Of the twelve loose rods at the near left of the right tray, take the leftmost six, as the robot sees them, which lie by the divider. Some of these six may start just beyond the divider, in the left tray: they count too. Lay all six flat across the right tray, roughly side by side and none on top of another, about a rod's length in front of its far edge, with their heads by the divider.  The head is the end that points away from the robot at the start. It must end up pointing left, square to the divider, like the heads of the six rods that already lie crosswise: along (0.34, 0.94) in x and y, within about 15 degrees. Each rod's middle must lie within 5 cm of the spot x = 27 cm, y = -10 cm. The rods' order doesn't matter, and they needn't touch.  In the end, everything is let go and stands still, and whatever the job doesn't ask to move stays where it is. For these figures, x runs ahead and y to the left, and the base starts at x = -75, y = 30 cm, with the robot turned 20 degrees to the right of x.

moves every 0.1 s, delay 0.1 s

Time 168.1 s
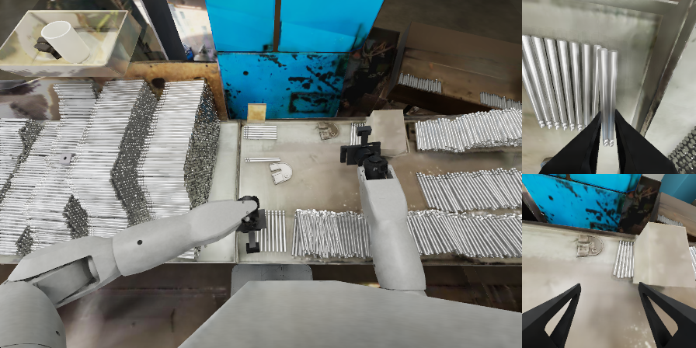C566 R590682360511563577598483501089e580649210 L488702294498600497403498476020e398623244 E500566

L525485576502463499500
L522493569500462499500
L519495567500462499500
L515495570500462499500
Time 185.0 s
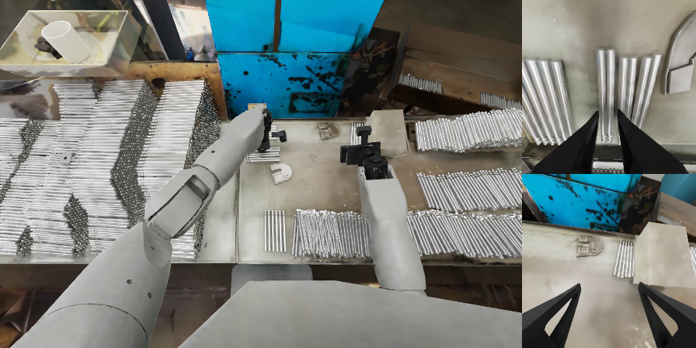C566 R590682360511563577598483501089e580649210 L497707370501600499505499400026e450625277 E500566

L502469501
L503461499
L503464499
L502472499
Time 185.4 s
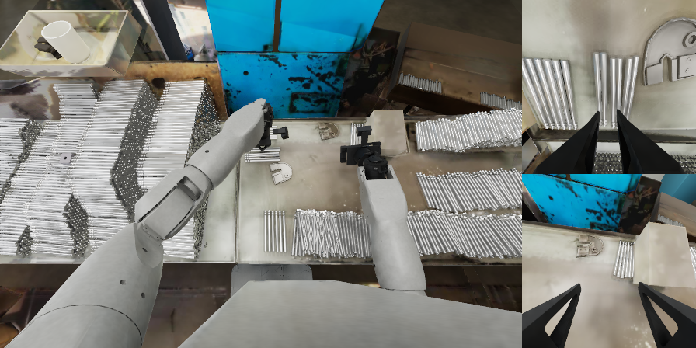C566 R590682360511563577598483501089e580649210 L499695368502600499504498400026e445625277 E500566

L502480499
L501485500
L501490501
L501493502
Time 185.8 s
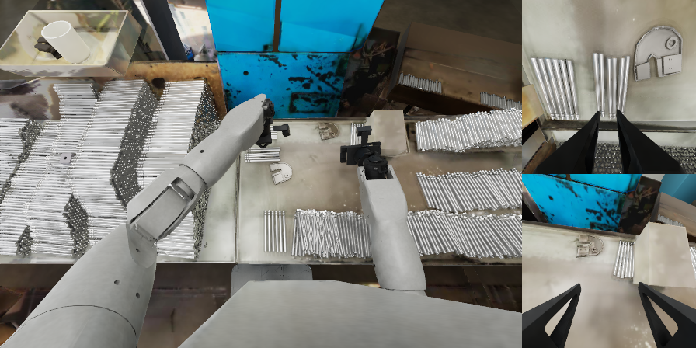C566 R590682360511563577598483501089e580649210 L499691367501600499505499400026e442624277 E500566

L501495503
L501495503
L501495503
L501496503
L501497502
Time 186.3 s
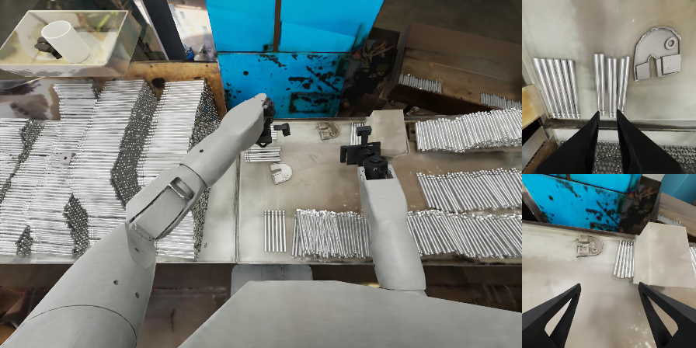C566 R590682360511563577598483501089e580649210 L499691368501600499504499400026e442624277 E500566

L501498501
L501498500
L501498500
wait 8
L500505507500500500475
L499512514500500500475
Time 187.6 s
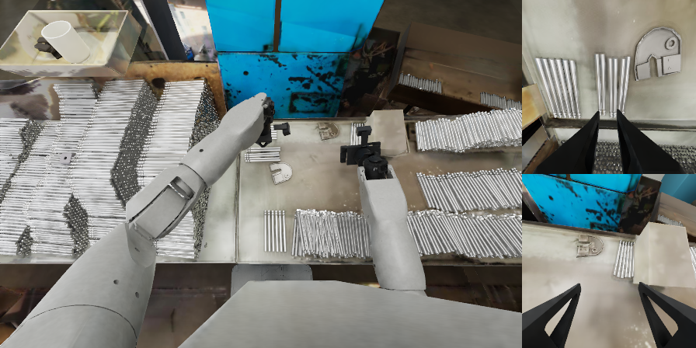C566 R590682360511563577598483501089e580649210 L498691368501600499505499400012e444623278 E500566

L499525522500499500489
L504533524
L506531517
L508525508499499499500
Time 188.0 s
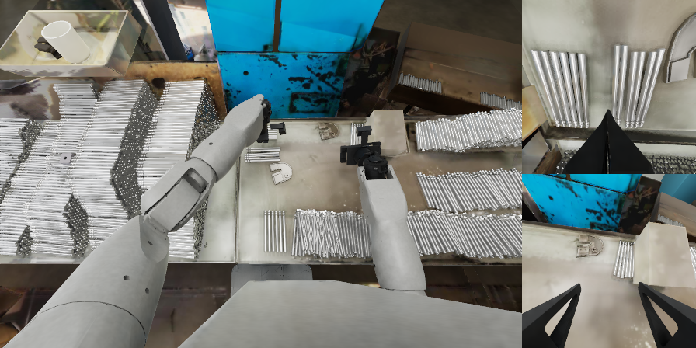C566 R590682360511563577598483501089e580649210 L496704377499600500505500400000e452622281 E500566

L507517502
L505511501
L503507500
L502504501
